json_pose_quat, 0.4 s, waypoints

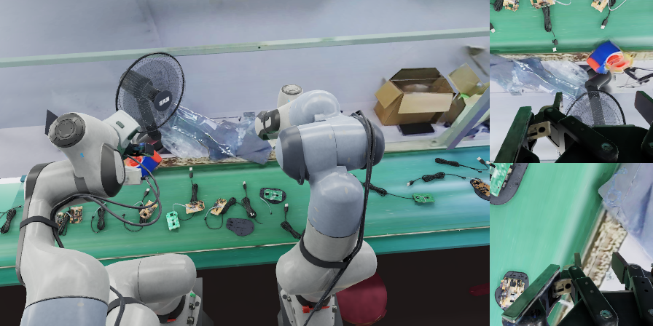R 559 -220 97, 2 0 -100, 93 36 2, 43. L 352 288 404, 47 1 -88, 1 100 1, 88. Camera -194 -30 1113, 56 -2 -82, -7 -100 -3
{"right": {"position": [0.559, -0.220, 0.097], "rotation": [0.008, 0.564, 0.826, 0.007], "gripper": 0.043}, "left": {"position": [0.352, 0.288, 0.404], "rotation": [0.245, 0.004, 0.970, 0.004], "gripper": 0.088}}

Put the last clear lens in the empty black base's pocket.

{"right": {"position": [0.635, -0.278, 0.057], "rotation": [-0.001, 0.508, 0.861, 0.000]}}
